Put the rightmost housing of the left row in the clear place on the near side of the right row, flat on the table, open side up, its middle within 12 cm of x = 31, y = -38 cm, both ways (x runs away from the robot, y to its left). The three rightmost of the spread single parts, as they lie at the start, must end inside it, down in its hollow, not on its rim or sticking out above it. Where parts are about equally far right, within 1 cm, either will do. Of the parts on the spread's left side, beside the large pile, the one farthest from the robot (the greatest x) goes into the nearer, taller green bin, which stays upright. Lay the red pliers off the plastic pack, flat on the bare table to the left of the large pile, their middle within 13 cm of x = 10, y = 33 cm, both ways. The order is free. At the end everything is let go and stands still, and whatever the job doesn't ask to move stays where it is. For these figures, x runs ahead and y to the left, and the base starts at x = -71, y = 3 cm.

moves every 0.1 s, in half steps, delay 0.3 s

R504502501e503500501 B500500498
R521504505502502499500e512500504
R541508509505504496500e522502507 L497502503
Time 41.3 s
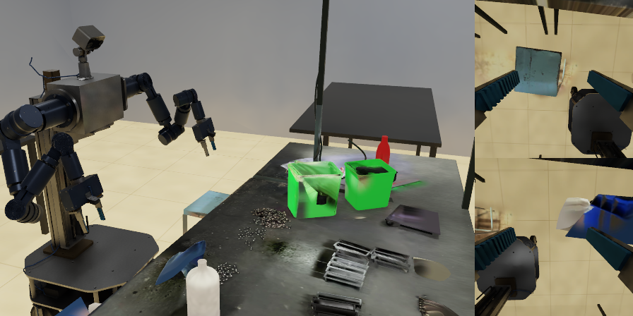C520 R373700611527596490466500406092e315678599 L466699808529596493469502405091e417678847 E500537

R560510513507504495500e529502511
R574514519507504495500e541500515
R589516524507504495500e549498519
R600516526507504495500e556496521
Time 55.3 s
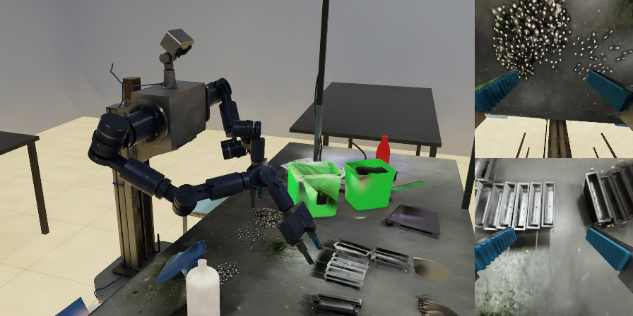C520 R568708576552582475457499410092e461657581 L521706675499600500469499405092e511665733 E500537

B521497499
B521497498
B521497498
B521498498
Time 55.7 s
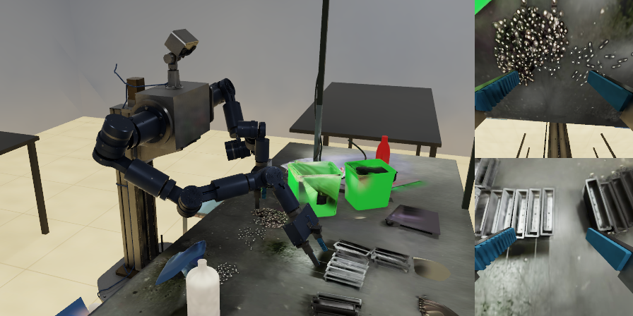C520 R572708573552582475457499410092e466657579 L526706672499600500469499405092e516665730 E500537

B521498499
B521498499
B521497499
B520497498
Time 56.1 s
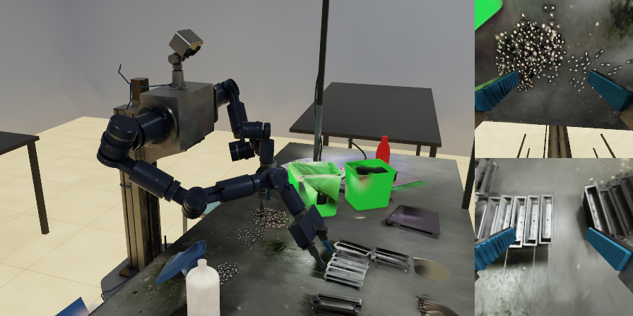C520 R577708571551582475457499410092e470657576 L530706670499600500468499405092e520665728 E500537

B520497498
B515497499
B511498499
B506499500
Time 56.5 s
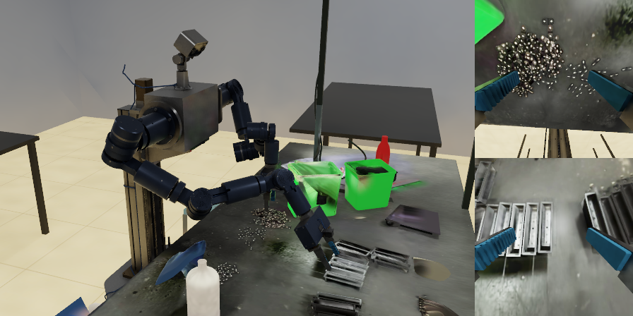C520 R581708568551582475457499410092e474657574 L535706667499600500468499405092e525665725 E500537

hold
hold
hold
hold
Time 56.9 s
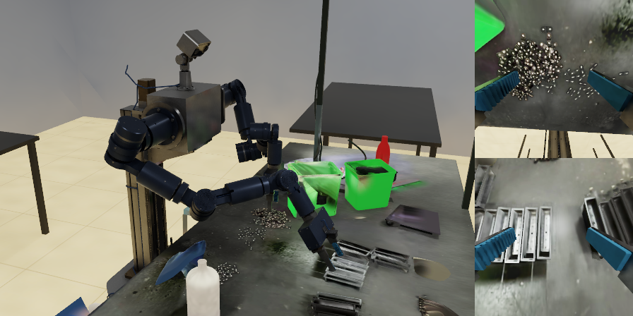C520 R583708567551582475457499410092e476657573 L537706666499600500468499405092e527665724 E500537

L500500500502500499460
L501500502502500499460
L500500500500500500460
L500500500500500500475
L500500500500500500490
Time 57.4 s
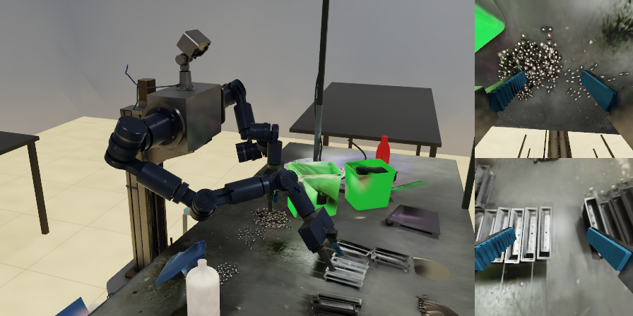C520 R583708567551582475457499410092e477657573 L537706666500600500468500405065e527665723 E500537

hold
hold
hold
hold
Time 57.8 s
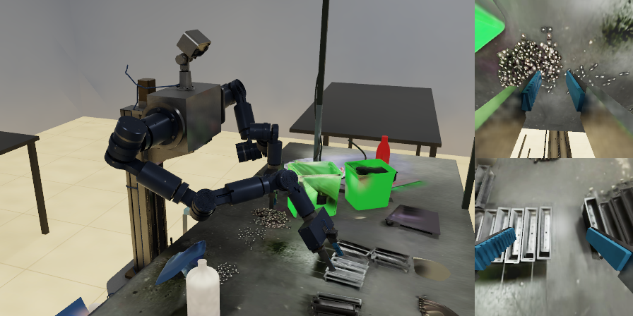C520 R583708567551582475457499410092e477657573 L537706666500600500468500405033e528665723 E500537

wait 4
L509508496500500500517
L518514490499500498517
L520516490
L520516490e526486506
L520516490e528484506
